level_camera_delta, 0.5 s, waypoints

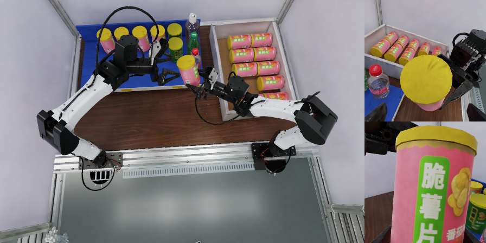R 29 782 449, -90 1 44, 44 0 90, 70. L -41 707 457, 92 34 19, 28 -23 -93, 92. Camera 1031, -1 95 32, 100 1 0

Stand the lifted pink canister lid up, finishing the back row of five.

R499499501500500499489 L499500500500500500501
